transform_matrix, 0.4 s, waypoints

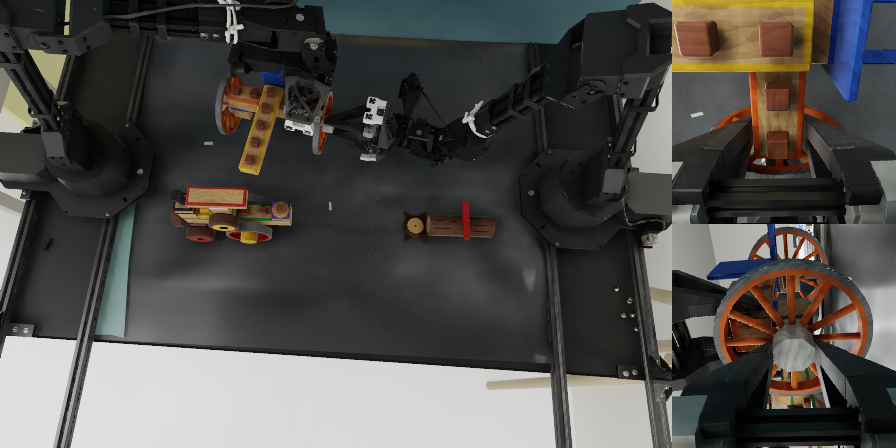R 79 13 115, 16 99 -3, -2 -3 -100, 27. L 86 53 146, 1 8 -100, 99 -16 0, 31. Camera -307 -14 811, 27 1 -96, 7 -100 1
right matrix: 0.987 -0.018 0.160 0.079 -0.160 -0.027 0.987 0.013 -0.013 -0.999 -0.029 0.115; gripper: 0.027
left matrix: 0.157 0.988 0.013 0.086 0.984 -0.158 0.077 0.053 0.079 0.000 -0.997 0.146; gripper: 0.031

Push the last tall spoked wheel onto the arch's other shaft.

right matrix: 0.987 -0.018 0.161 0.081 -0.162 -0.027 0.987 0.026 -0.014 -0.999 -0.029 0.115; gripper: 0.000
left matrix: 0.162 0.987 0.010 0.086 0.984 -0.163 0.073 0.053 0.073 -0.002 -0.997 0.146; gripper: 0.000
